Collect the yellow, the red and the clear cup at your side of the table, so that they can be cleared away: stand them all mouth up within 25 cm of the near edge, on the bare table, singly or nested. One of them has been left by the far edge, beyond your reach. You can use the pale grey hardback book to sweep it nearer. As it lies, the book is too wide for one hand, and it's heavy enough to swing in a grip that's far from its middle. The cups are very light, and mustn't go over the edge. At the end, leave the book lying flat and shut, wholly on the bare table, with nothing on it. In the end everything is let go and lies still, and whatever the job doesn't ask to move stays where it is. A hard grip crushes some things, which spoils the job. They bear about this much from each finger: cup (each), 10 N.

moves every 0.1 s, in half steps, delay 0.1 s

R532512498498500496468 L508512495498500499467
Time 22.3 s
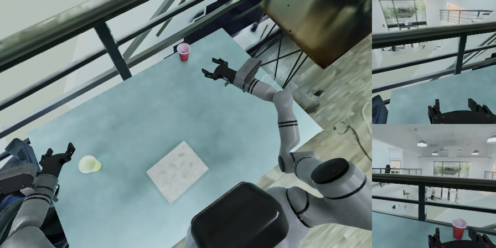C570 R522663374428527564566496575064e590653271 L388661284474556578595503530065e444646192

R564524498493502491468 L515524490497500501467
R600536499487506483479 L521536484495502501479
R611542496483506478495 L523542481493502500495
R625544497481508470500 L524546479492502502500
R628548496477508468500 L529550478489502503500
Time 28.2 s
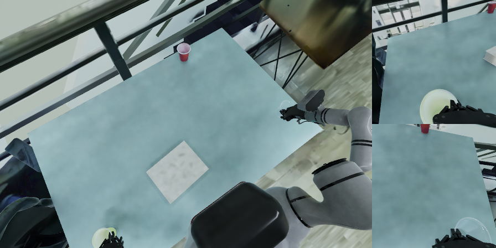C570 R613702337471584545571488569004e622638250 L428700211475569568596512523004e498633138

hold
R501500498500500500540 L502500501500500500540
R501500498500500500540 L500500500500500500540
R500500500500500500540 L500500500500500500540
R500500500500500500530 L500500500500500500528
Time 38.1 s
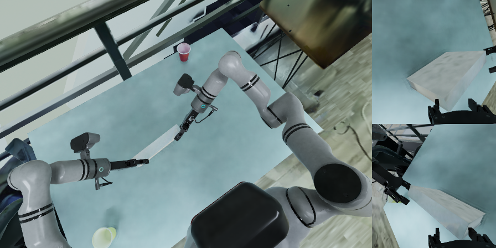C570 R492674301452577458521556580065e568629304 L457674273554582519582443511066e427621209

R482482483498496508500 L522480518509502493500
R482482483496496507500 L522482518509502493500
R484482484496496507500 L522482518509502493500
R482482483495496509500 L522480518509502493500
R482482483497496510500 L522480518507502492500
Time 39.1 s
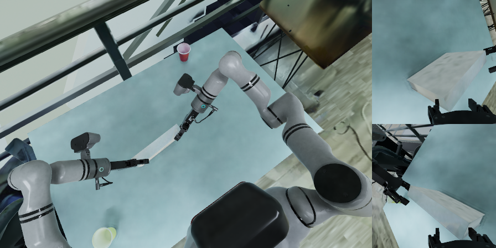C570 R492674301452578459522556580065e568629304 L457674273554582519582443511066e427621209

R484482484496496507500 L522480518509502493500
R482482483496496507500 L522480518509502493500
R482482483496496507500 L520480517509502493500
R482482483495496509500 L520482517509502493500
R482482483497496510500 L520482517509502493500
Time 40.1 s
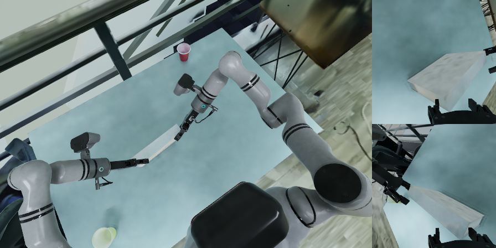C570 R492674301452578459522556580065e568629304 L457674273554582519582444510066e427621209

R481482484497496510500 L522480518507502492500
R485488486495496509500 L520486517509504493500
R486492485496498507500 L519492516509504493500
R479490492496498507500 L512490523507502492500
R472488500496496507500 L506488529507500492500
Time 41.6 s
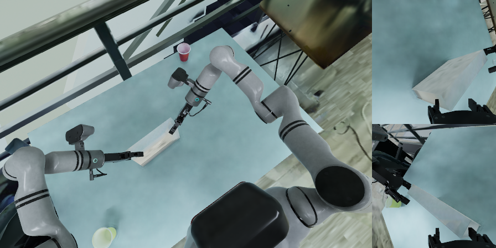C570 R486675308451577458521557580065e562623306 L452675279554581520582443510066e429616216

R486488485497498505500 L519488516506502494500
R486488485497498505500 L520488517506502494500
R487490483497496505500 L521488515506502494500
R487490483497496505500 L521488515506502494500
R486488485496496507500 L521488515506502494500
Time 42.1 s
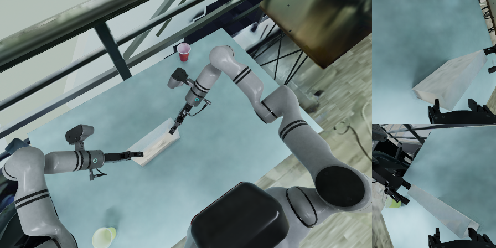C570 R486675308452577458521556580065e562623306 L452675279555581520581443510066e428616215

R492488474496496507500 L530486508506502494500
R500488465497498505500 L539484500506502494500
R507496483499498502500 L518492490504502498500
R513504505500498500500 L490502485501502498500
R518504517506490506500 L476500481
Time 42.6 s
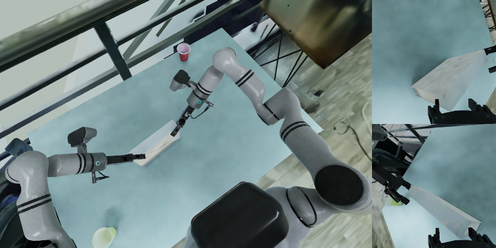C570 R488676306452577458520557580065e565625305 L453675277555581520582443508065e427618212

R525502524512482512500 L469500474
R520502521520470521500 L470500461500496500500
R512504519528458528500 L468500451500492500500
R504508516530454532500 L478500436498488499500
R502510515532450535500 L490500427500486500500
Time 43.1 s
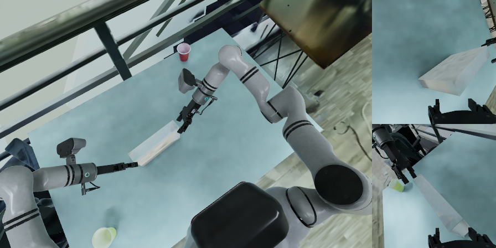C570 R492677311449575458480537591065e566624306 L447675267554581522581443512065e425620202

R499512513532450535500 L498502425500486500500
R498512515532452533500 L502504429498486499500
R495510513526460527500 L504504442498490499500
R493510512521468524500 L505502452500494500500
R495506509511484513500 L502500473
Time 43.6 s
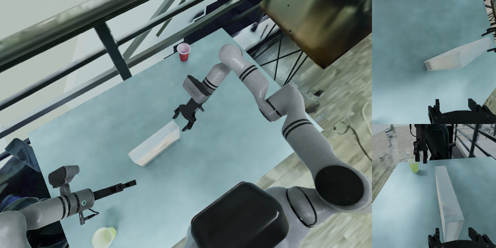C570 R491681314446571455437501578065e565622307 L448675251551582528580443520065e425625185

R498500503 L500500488
hold
hold
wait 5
R481498484
R463498469
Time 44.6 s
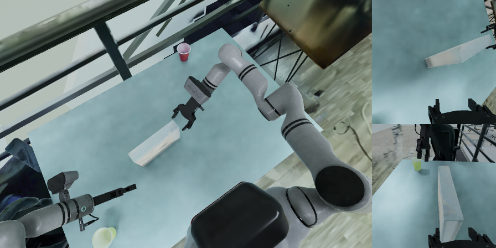C570 R490680314445571456437500578065e563622307 L448675250551581528580443520065e425625182

R456502460
R461504463
R478502478
R493502491
hold
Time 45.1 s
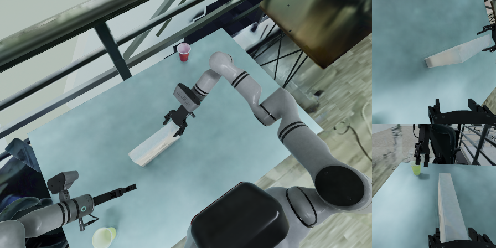C570 R482680307445571455437500577065e562625305 L448675250551581528580443520065e425625182

hold
R500502500500498500460
R500502500500498500460
R498500499500500500460
R500500500500500500462
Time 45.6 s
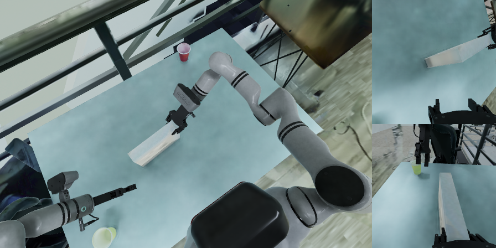C570 R482680307446571455436500577039e561625305 L448675250551581528580443520065e425625182

R500500500500500500462
R500500500500500500462
R500476504502496504490
R500452507506492506490
R499426521519486518490
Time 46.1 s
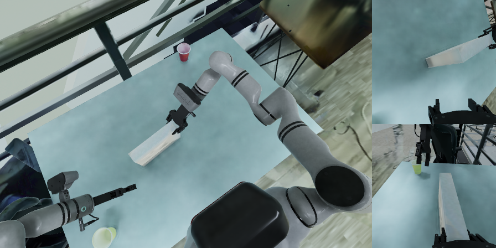C570 R483675309446572456433495574039e563624306 L448675250551581528580443520065e425625182

R498414531528482531490
R505434550532482535490
R510452562537482536490
R510470569541484536490
R507478567544486535490
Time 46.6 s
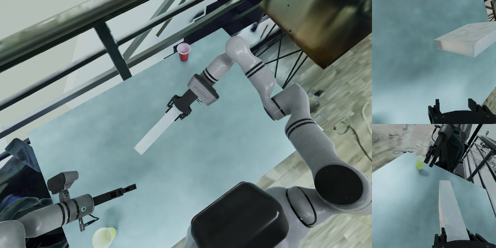C570 R485664321433567468429455554039e571623307 L448675250551581528580443520065e425625182

R508488565544490531490
R507488567546492532490
R509488571548496529490
R509488571550502525490
R509488575552508522490
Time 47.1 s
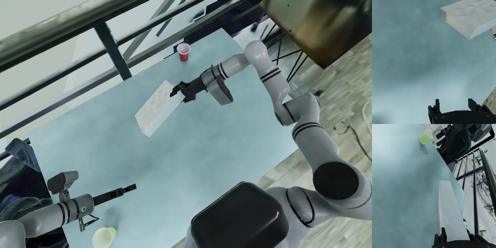C570 R488664339420559491440422519039e580630303 L448675250551581528580443520065e425625182

R512490582552516519490
R514490590540532514490
R514488594529544515490
R514486594520552514490
R515486593511556513490
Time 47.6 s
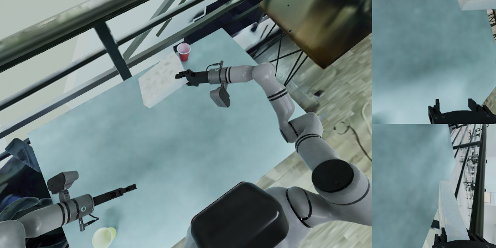C570 R493664362419548535452413509039e585641293 L448675250551581528580443520065e425625182

R514484594508556510490
R514482599509556508490
R514476606509556505490
R514474613507556504490
R511474611509546501490
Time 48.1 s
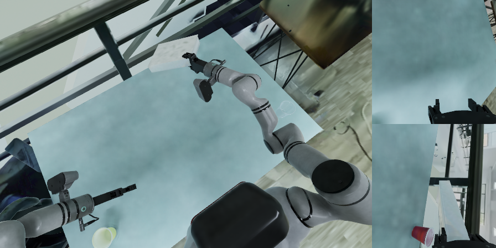C570 R501665389448545573467411531039e574644289 L448675250551581528580443520065e425625182

R506472604509536501490
R501470584508524502490
R506464573510516499490e536418584
R510462550511508497490e529442557
R514460531512502495490
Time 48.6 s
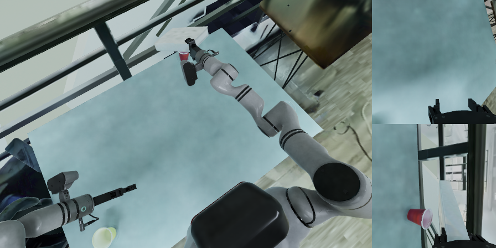C570 R503665407466544583473411537039e567634299 L448675250551581528580443520065e425625182

R495472509506498501490
R489478503
R493476508506498501490e494502499
R492478505e492502498
R490486501
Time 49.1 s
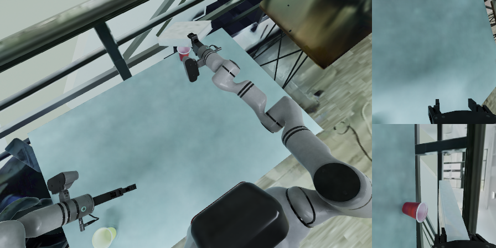C570 R503662408465542584473410535039e569632301 L448675250551581528580443520065e425625182

R495492501
R501494503
hold
hold
hold
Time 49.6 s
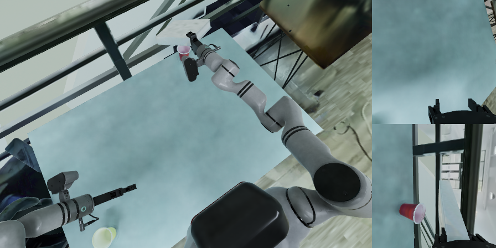C570 R503662408465542584474410534039e568631302 L448675250551581528580443520065e425625182

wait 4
R499512502495500497490
R500526504490500497490
R500528504489502496490
R499522506489502496490
R497518505490500497490e491466520
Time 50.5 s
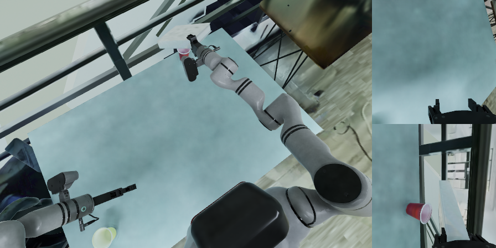C570 R503667409467549581471414541039e567629303 L448675250551581528580443520065e425625182

R499518506492500498490e494468518
R510506499
R513496487
R521500476
R532506473
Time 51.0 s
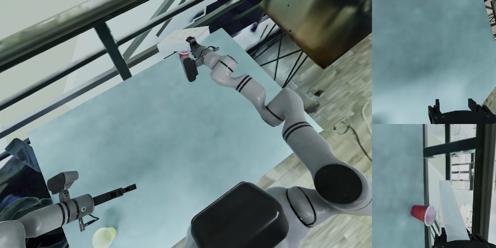C570 R504669405466552579470415543039e572627305 L448675250551581528580443520065e425625182

R539506470497500498490e558504500
R544502465495498497490e566498502
R554498464492496498490
R559496463491496499490
R566496460488494500490
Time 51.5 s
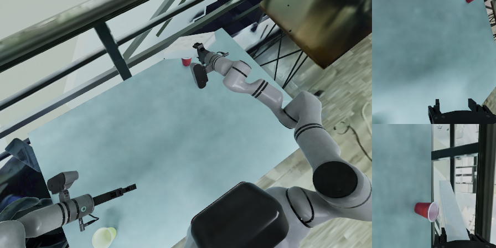C570 R512668396463555575468417546039e586628303 L448675250551581528580443520065e425625182

R572492457486490501490
R582492456485488502490
R587490456484488504490
R590494453483486506490
R589494452485484510490
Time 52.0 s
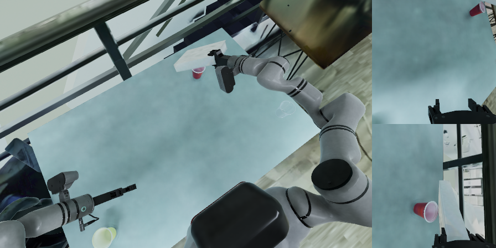C570 R533666381450564559462423551039e610621295 L448675250551581528580443520065e425625182

R588498450486486512490
R587502447487488513490
R584504445489490514490
R583506442487492513490
R576510434487494513490
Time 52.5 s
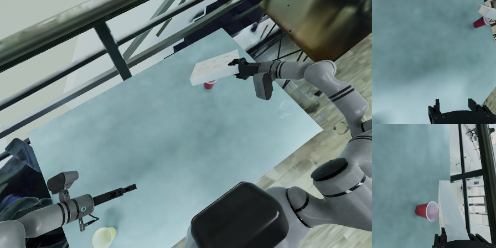C570 R552666369438563548460423550039e626617282 L448675250551581528580443520065e425625182

R571510428488494512490
R564506424490496508490
R559502421493500508490
R553498415496502507490
R552500412494502506490
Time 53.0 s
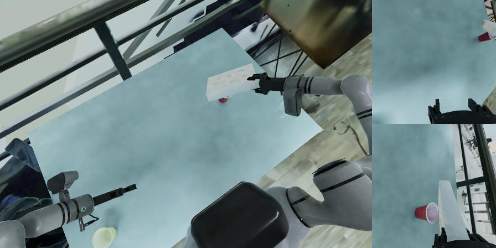C570 R569667350434562543461423551039e633618263 L448675250551581528580443520065e425625182

R554502413495502504490
R553500415495502504490
R550498416494502506490
R546496418496502507490
R543496423496502507490
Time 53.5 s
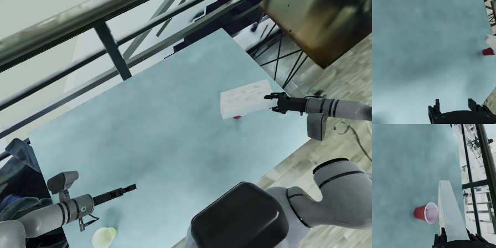C570 R583668330435563543461424551039e635617243 L448675250551581528580443520065e425625182

R538494427496502507490
R534494434498502508490
R533492440498502508490
R527492446497502505490
R524492451499502506490
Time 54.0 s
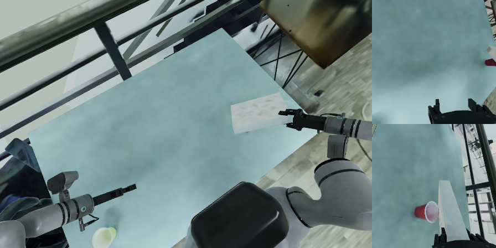C570 R594668314435563542460425552039e632616230 L448675250551581528580443520065e425625182

R518490457498500508490
R515490463498502508490
R508488470500500507490
R507490472500500507490
R500490484499502506490
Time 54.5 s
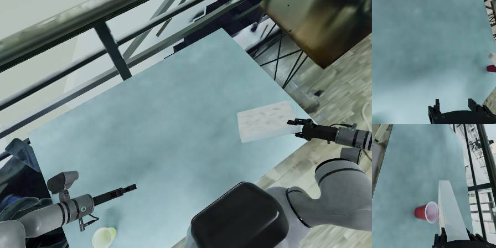C570 R600668306435563542461424552040e631615225 L448675250551581528580443520065e425625182

R494490494499502506490
R492490498500500507490
R492490498500500507490
R490490497500500507490
R489488498501500505490
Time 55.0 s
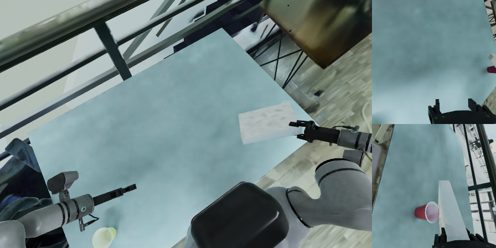C570 R600668305434563542462424553040e630615224 L448675250551581528580443520065e425625182

R494492499
R498496499
hold
hold
hold
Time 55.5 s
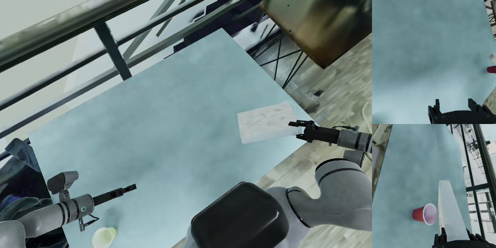C570 R599667305434561543463424553040e630615223 L448675250551581528580443520065e425625182

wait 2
R479478508500496500490
R458456517500494500490
R428468488508478498490
R409496453512464495490
R404514431512456495490
R411516434515454495490
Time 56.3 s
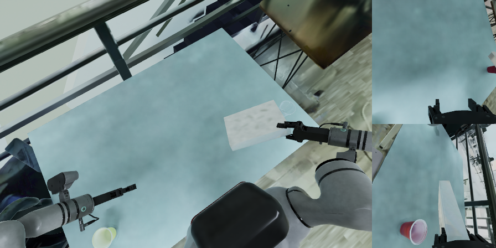C570 R580662298426560530451421537039e629616223 L448675250551581528580443520065e425625182

R410518435515454495490
R406520435515452495490
R419532445511462497490
R430544457508474498490
R453544474504490498490
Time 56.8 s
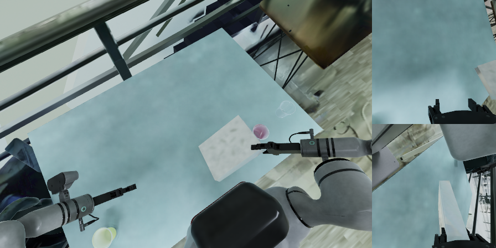C570 R559670282421561508439421508039e626623223 L448675250551581528580443520065e425625182

R466536487
R485522498
R494506499
R499502502
hold
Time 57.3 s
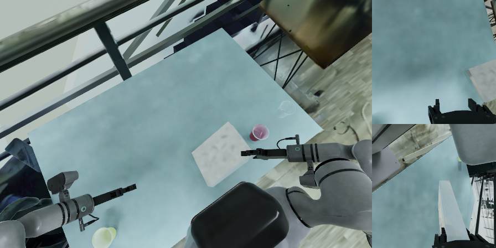C570 R554674280421561508439421507039e622628222 L448675250551581528580443520065e425625182

hold
R499516502500500500526
R499528502500500500526
R502546501501500498522
R503558502501500498505
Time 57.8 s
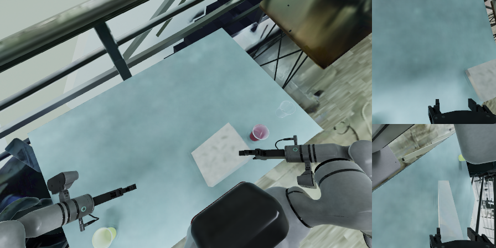C570 R554680281421561508440420506064e620631222 L448675250551581528580443520065e425625182

R502568501
R502576501
R502578501
R500576500499500497500
R500566500
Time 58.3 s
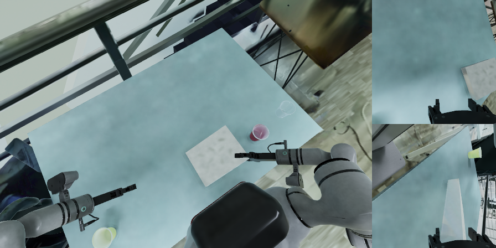C570 R554697281421561509439421506064e615636223 L448675250551581528580443520065e425625182

R501558498
R501546498
R499536497
R499520497
R500508496
